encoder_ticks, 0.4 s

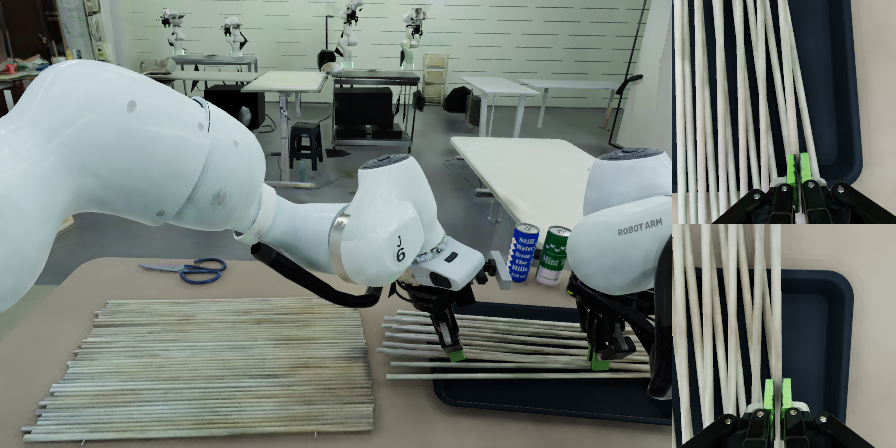R joints 14 -14 -14 -146 -18 129 107, 422 -441 65, -2 -17 -98, -100 7 1, 6. L joints -43 30 -10 -94 -17 140 54, 434 -214 65, -2 -39 -92, -100 7 -1, 6. Camera -89 -15 554, 89 0 -45, 1 -100 2
2202,1885,1886,383,1841,3516,3267,6,1561,2390,1935,983,1859,3640,2661,6

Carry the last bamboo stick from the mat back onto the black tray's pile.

2186,1898,1876,367,1835,3546,3284,0,1561,2446,1929,1051,1869,3617,2683,0
